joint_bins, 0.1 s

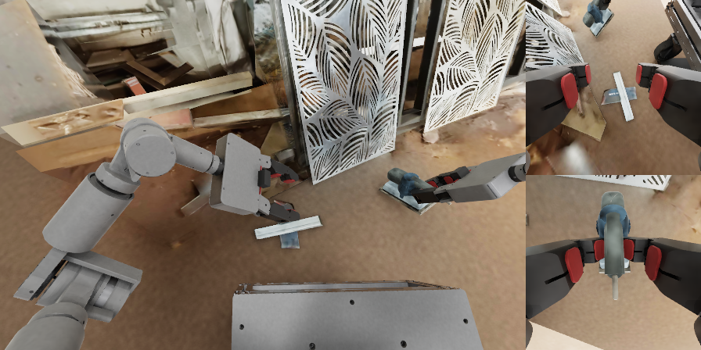R joints 12 63 96 76 -8 20 -49, 477 -419 169, 14 9 -99, 50 -87 -1, 20. L joints -126 -70 132 -92 -73 79 49, 430 91 285, -7 -68 -73, -100 9 1, 106. Camera 261 199 941, 35 -2 -94, -2 -100 2

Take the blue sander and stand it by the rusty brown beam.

123 140 142 120 112 136 132 24 128 128 128 128 128 128 128 254
